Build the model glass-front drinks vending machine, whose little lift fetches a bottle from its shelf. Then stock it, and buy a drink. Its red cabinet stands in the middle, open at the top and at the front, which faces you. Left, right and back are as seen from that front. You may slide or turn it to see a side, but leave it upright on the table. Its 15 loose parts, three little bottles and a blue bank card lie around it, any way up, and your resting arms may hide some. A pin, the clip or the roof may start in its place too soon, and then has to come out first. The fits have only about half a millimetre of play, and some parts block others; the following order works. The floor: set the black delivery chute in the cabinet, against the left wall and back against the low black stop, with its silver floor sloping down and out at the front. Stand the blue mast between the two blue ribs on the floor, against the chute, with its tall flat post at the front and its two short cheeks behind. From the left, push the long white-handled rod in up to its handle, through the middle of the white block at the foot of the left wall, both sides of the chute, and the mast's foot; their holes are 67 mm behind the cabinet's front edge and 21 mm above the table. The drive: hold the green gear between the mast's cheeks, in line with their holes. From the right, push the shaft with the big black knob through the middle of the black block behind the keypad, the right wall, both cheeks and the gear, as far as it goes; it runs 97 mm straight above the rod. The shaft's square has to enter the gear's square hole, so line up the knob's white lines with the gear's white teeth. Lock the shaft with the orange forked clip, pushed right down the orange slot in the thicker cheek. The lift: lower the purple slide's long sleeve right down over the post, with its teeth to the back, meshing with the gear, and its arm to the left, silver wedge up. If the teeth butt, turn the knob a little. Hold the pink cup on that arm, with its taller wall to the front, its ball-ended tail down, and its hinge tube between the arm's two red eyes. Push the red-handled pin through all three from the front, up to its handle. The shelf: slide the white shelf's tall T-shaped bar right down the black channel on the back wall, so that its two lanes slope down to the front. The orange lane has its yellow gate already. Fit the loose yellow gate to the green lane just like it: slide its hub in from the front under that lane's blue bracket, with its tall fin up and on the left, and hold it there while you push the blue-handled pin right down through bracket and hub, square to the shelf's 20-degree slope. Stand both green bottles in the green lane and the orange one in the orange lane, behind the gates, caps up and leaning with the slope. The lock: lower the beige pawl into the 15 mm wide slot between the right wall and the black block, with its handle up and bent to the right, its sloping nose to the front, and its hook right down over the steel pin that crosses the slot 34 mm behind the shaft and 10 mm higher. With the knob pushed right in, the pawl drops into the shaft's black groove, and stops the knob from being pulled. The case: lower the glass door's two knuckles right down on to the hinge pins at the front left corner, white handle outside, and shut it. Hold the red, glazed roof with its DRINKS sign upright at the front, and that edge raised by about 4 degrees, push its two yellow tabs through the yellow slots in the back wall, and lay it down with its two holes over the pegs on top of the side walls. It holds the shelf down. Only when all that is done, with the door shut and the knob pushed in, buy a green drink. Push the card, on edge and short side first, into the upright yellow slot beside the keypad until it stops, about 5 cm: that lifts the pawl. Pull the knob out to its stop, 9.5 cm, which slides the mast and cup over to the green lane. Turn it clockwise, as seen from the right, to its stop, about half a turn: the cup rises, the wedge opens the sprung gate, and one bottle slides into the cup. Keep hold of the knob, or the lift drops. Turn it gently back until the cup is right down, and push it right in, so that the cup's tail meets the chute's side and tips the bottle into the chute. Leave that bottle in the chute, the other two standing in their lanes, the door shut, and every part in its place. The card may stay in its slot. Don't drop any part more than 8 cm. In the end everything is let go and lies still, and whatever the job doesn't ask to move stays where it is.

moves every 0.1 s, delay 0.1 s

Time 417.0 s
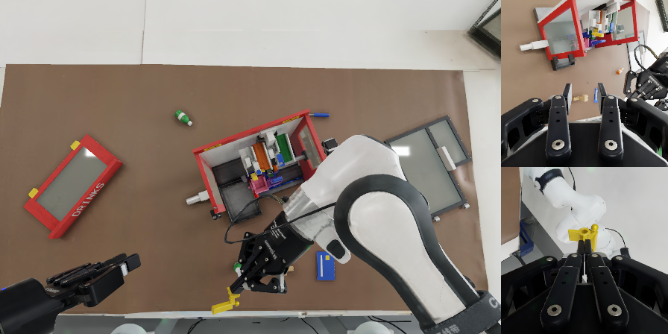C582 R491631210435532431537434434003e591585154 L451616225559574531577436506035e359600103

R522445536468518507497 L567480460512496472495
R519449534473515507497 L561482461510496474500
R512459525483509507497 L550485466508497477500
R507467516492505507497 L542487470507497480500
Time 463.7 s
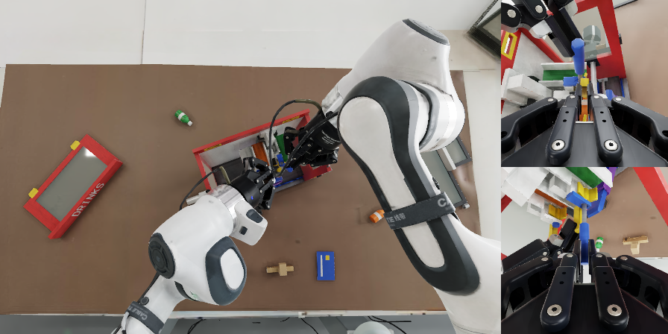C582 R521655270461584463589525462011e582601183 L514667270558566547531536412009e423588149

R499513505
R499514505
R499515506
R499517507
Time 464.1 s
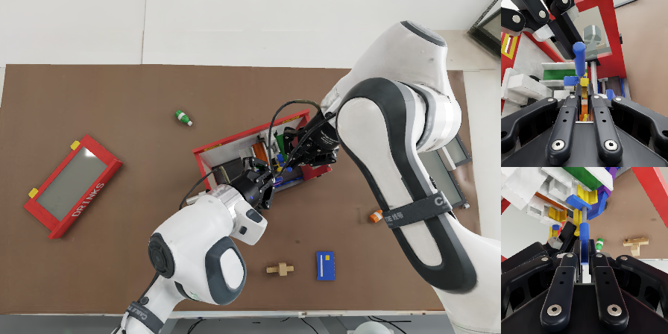C582 R521656270461584463589525462011e582601183 L514667270558566547531536412009e423588149

R498519508
R498522509
R498523509
R497526510
R497529511
R500500500500500500490
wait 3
R499507502 L502500501
R498513504 L502499502500499500491
R498513504 L503499501
R498512504 L504500501
R498512504 L505500500
R498512504 L505500499
R498512504 L505501498
R498512504 L504501497
R498512504 L503501496
R498512504 L502501496
R498512504 L500501496
R498512504 L499501496
R498512504 L498500497
R498512504 L498500498
R498512504 L498499500
R498512504 L498499501
R498512504 L499499502
R498512504 L500498503
R498512504 L501498503
R498512504 L502498504
R498512504 L503499503
R498512504 L505499503
R498512504 L505499501
R498512504 L506500500
R498512504 L505500499
R498512504 L505501498
R498512504 L504501497
R498512504 L503501496
R498512504 L502501496
R498512504 L502501497
R498512504 L502500498
R498512504 L501500500
R498512504 L502500500
R498512504 L502500500
R498512504 L501500500
R498512504 L501500500
R498512504 L502500500
R498512504 L502500500
R498512504 L502500500
R498512504 L501500500
R498515506 L501500500
R498518507499501499490 L502500500
R498518507 L502500500
R498519507 L501500500
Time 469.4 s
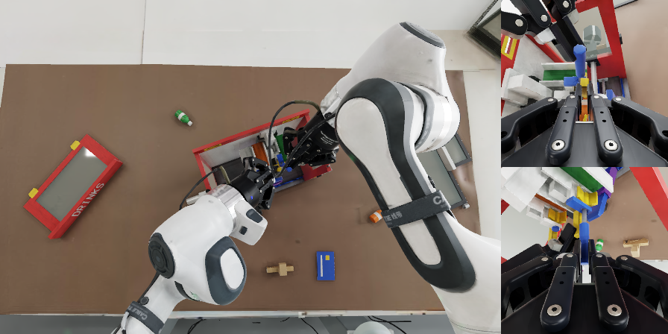C582 R521657271460584463589525462011e582601183 L514667270558566547531536412009e423588149

R498518507
R499515506
R499515506
R499516506
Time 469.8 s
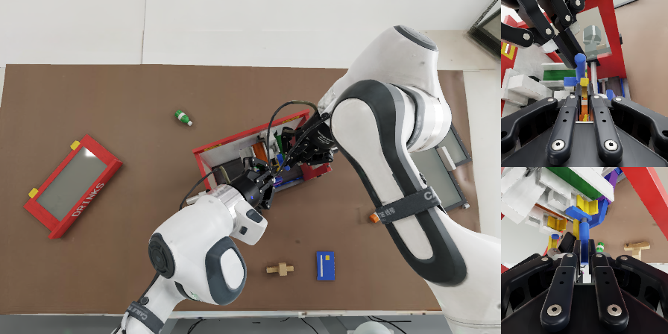C582 R520660272460584464589525461011e582602184 L514667270558566547531536412009e423588149

R499515506
R499516506
R499517506
R499517506
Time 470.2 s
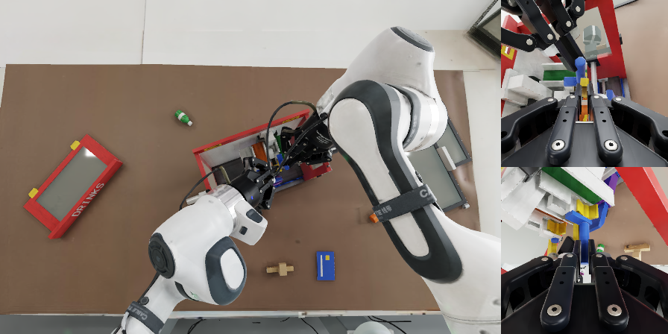C582 R520661272460584464589525462011e582602184 L514667270558566547531536412009e423588149

R498520507
R498523508
R498523508
R498523508
R498523508
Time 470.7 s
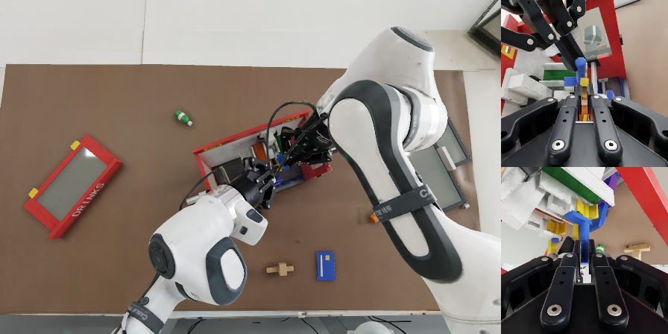C582 R520661272460584464589525462011e582602184 L514667270558566548532536412009e423588148

R498523508
R498523508
R498523508
R498523508
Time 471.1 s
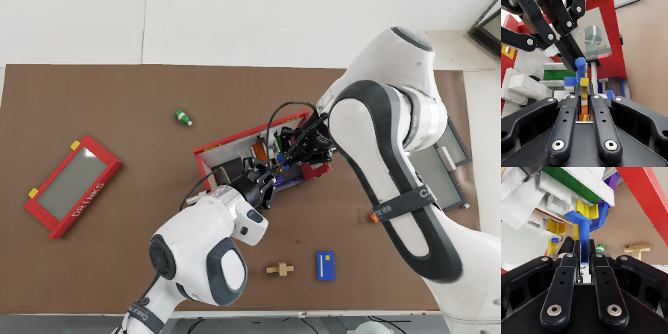C582 R520661272460584464589525462011e582602184 L514667270558566548532536412009e423588148

R498523508
R498523508
R499512504
R500500500500500500490
R500500500500500500524
R500501500500500500524
R500501500500500500524
R500501500500500500514
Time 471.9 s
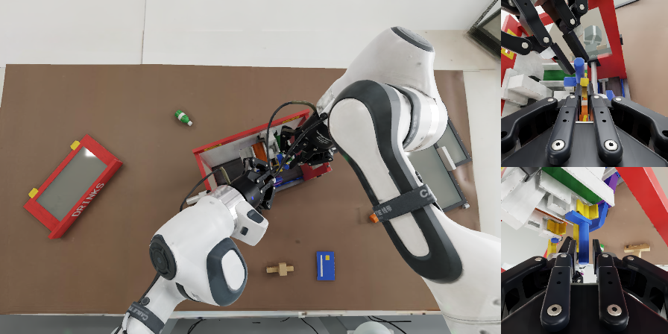C582 R520661272460584464589525462027e582602184 L514667270558566548532536412009e423588148

hold
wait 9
R503493503
R506486506
R509480508
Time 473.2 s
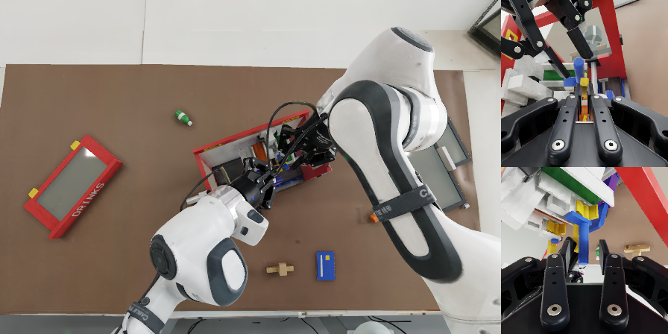C582 R520661272460584464589526462035e582602184 L514667270558566548532536412009e423588148

R512475510
R513473511
R512474512
R507483511
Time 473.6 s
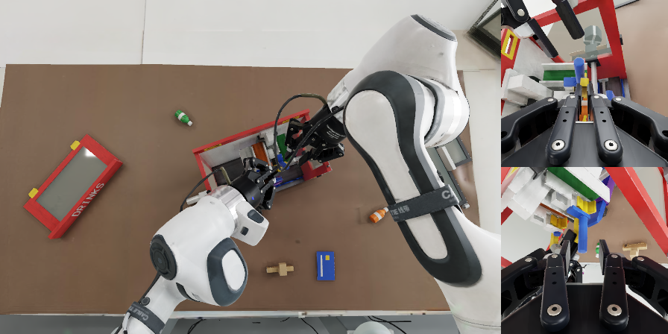C582 R524655274460585465589527462035e583602184 L514667270558566548532536412009e423588148

R502492509
R498499507497500499500
R496502505497501499500
R497501504497501499500
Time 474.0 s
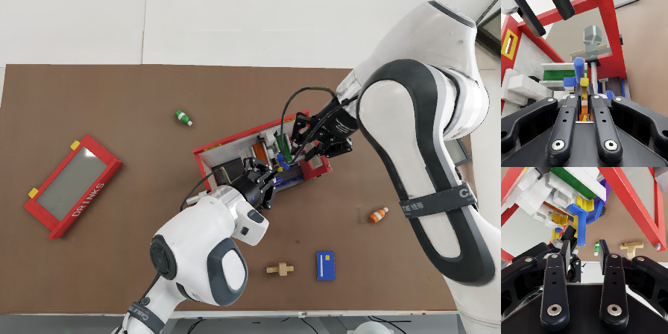C582 R526651276460585466589527463035e584603186 L514667270558566548532536412009e423588148

R497500503497501499500
R497499503497501499500
R497499503497501499500
R497499503497501499500
R497499503497501499500
R497499503497501499500
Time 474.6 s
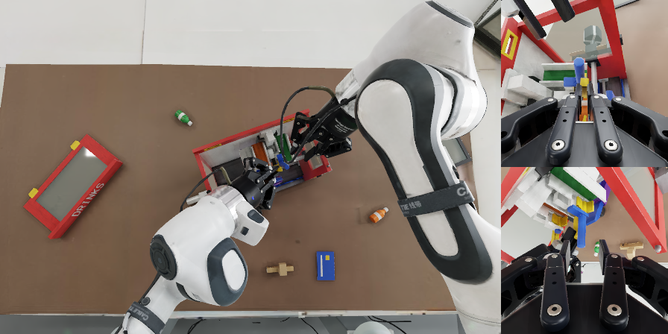C582 R526652275460585465589526463035e583604187 L514667270558566548532536412009e423588148

R497498504
R497495505
R497492505
R496489503
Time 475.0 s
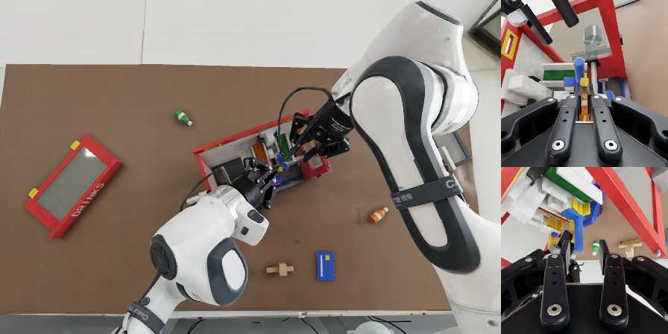C582 R526654276462585463589523462035e583606189 L514667270558566548532536412009e423588148

R496488502
R496488501
R496489501
R496489501
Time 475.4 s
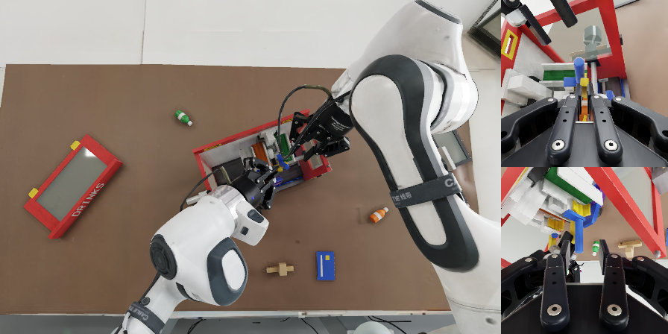C582 R526654276462585463589523462035e583606189 L514667270558566548531536412009e423588148

R496489501
R496489501
R496490501
R496490501
R497491501
R497492500
R497492500
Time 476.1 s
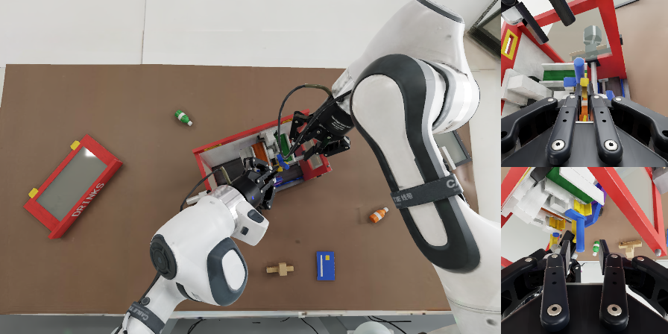C582 R526653276462585463589524462035e583606189 L514667270558566548531536412009e423588148

R497492500
R497492500 L500500500500500500524
R497493500 L500500500500500500524
R497493500 L500500500500500500524
R498494500 L498499502500499500513
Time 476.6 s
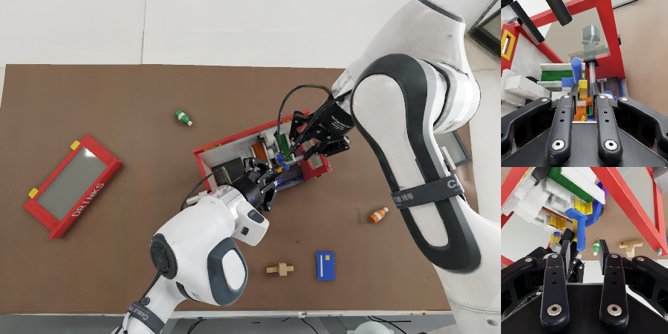C582 R525653276461585463589524462035e583606189 L514668269558566547531536412026e424588148

R498495500 L498498503
R498495500 L498497503
R499495500 L497497503
R500497500 L497498502
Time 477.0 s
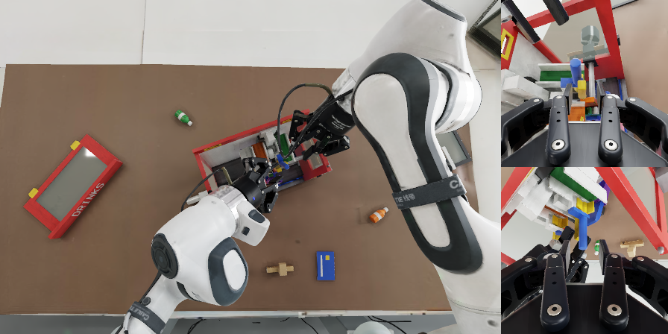C582 R525652276461584464589525462035e583606189 L515668269558566547531535412033e424588148

R500498500 L497498502
L497498502
L497498502
L497498502
L497498502
L497498502
L492493498
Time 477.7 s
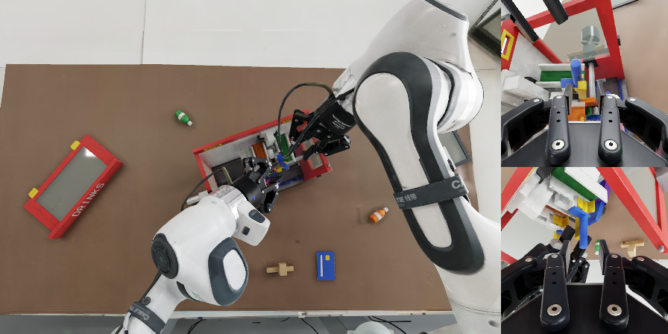C582 R525652277460584464589525462035e583606189 L515668269558566547531535412033e424588148

L488488494
L485484488
L483483480
L483484474498503495500
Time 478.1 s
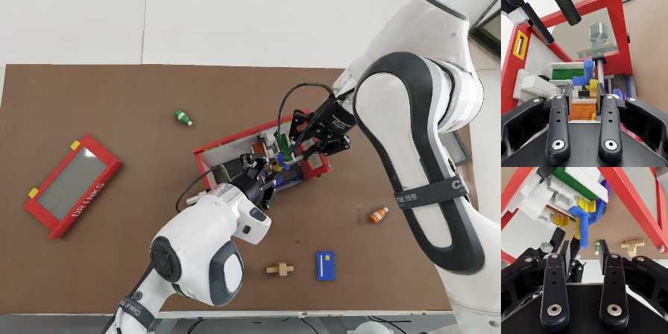C582 R525652277460584464589525462035e583606189 L512664272553568551532539414033e421588149

L482483471497504493500
L486485474497505493500
L491485479499504493500
L496488483500504494500
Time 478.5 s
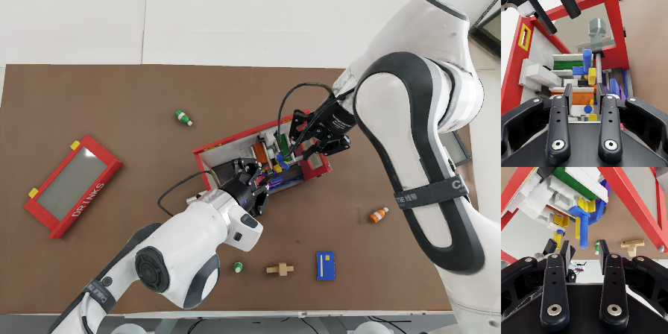C582 R525652277460584464589525462035e583606189 L508662268554569549532538413033e408585152

L499493485500503496500
L500495488501502497500
L500495489501502497500
L499495491501502496500
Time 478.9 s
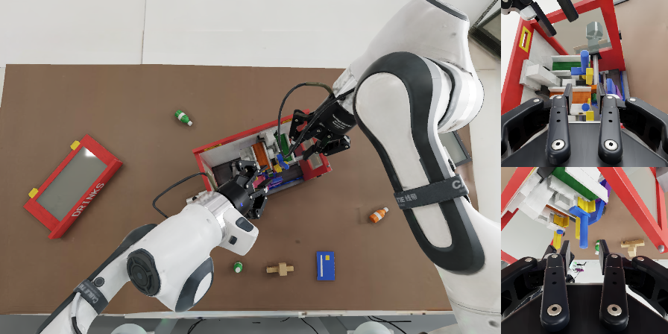C582 R525652277460584464589525462035e583606189 L507661267555568548532537412033e404585152

L498495491500502496500
L498495491500502497500
L498496491500502497500
L498496491500502497500
L498496491500502497500
L498496491500502497500
L498496491500502497500
L498495491500502497500
L498495493500502497500
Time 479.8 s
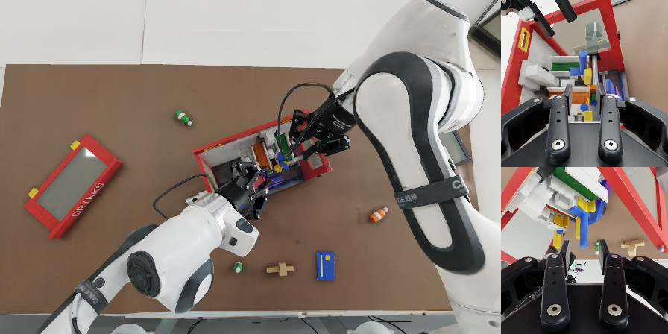C582 R525652277460584464589525462035e583606189 L508661266556568548532536412033e403585152

L497496495
L498497497
L499498498
hold
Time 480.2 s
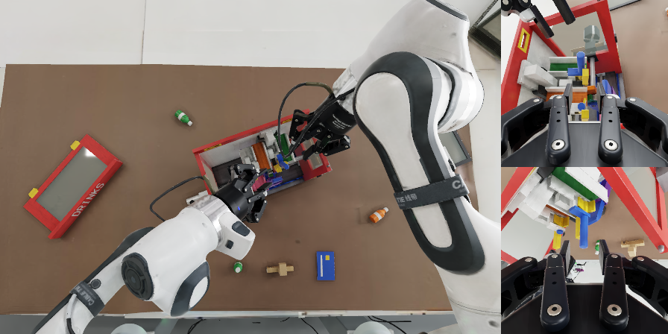C582 R525652277460584464589525462035e583606189 L507660265557567547532535412033e401585152

hold
hold
R511493494502498498500 L493488505503503504500
R522486490504496497500 L487476510505504507500
R540478483508493494500 L478461518506505511500
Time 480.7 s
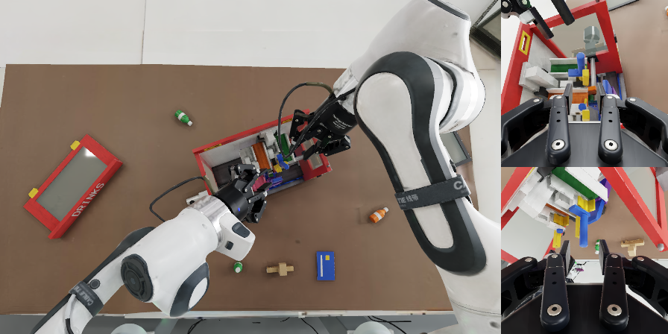C582 R525651276460584464589525462035e583605188 L507658265557566548530538412033e400585152

R554474477511490492500 L472450524505505514500
R568473469513488490500 L463444533505507520505
R575474462514487489500 L457442539505509525505
R580480458515486488500 L451453546505512530506
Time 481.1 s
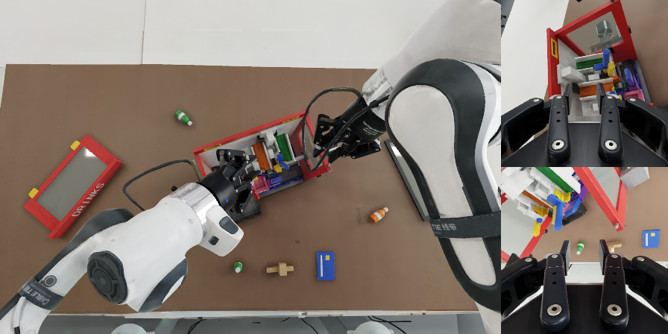C582 R540641272469590470593522471035e587598180 L498644271551570549516549414035e394585150

R581486457516485488500 L448463552504514534500
R581495458517485488505 L445489557501515536500
R581503458518484488505 L446511563499515537500
R577511460517485489506 L455534563496515535500
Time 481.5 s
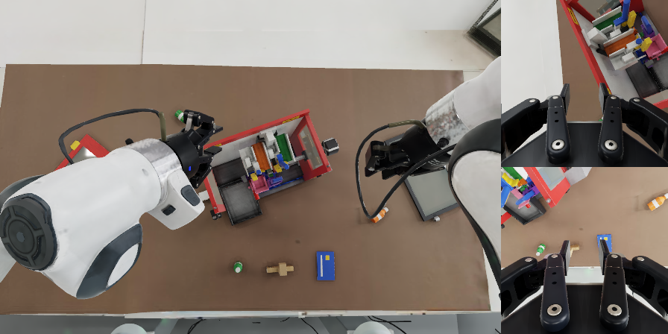C582 R563633261485597481598513486037e595587161 L478633283537582544486552416039e396585151

R573516462516485490500 L463548562495514533500
R563519467514486491500 L471561557493512529505
R555521472512488492500 L475570552492511525505
R537518482509491495500 L478576546490510521506e562544557
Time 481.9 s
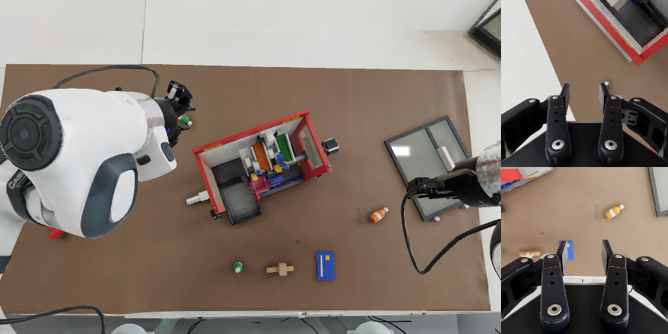C582 R583634251497600493600503499040e604582141 L463645297520592534460540418042e414589159

R523514490506493497500 L479578542489510517500e547546559
R514510498504495498500 L481579538488509513500
R511508503503496498500 L481580535488509511500
R510507505503496498500 L484582533488508509500
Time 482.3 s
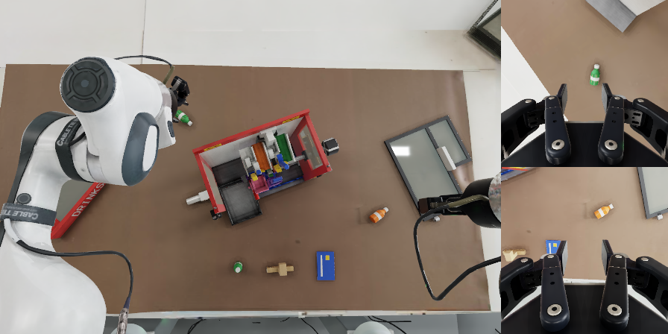C582 R588637247498600497600502503040e608582132 L453667307508597523446524419045e426599173

R510506506503496498500 L487585531489508507500
R510505506503497498500 L491583528489507506500
R510505505503497498500 L492580526490506505500
R510505505503497498500 L495570522491505504500e503554546
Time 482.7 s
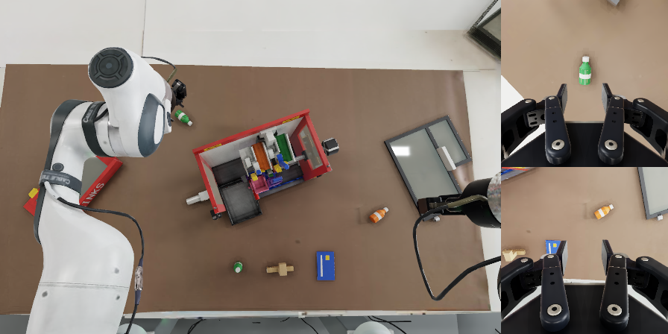C582 R588637247498600497600502503040e608582132 L445689314503599514439512422045e429610186

R510505505503497498500 L498562520491505503500e499551541
R510505505503497497500 L503543514493504501500
R510505505503497497500 L504527510495503501500
R508504503502497498500 L506517506497502502500
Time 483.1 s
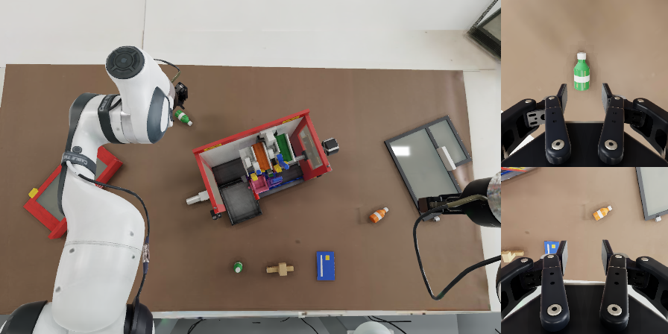C582 R589637247499600498600501504040e608582132 L442704319501600508436507423045e429620195

R507503503502498499500 L508512502497501501500
R507503503502498499500 L509512500497501501500
R507503503502498499500 L508514499497501501500
R507503502502498499500 L507515499497501501500
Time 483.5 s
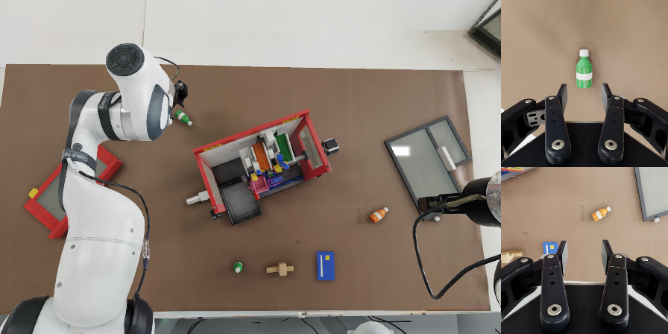C582 R589638247500600498600501504040e608582132 L442704320502600508436507424045e428621196

R507502502502498499500 L507515499497501502500
R507502502502498499500 L507515499497501502500
R507502502502498499500 L507515499497501502500
R507502502502498499500 L507515499497501502500
R507502502502498499500 L507515499497501502500
R506502501 L506514500497500501500
R503502500 L505512501
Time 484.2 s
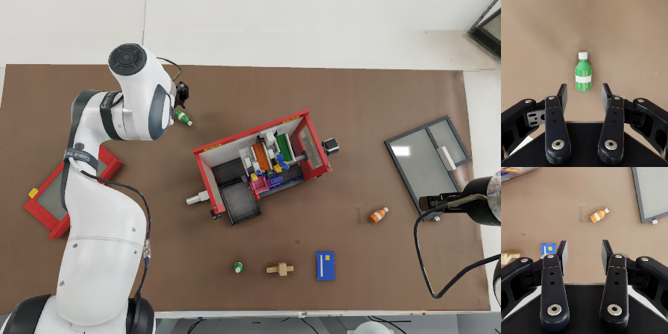C582 R590638248500600499600500505040e608582132 L442705319501600506435505424045e429622197

L503507502
L502503502
hold
hold
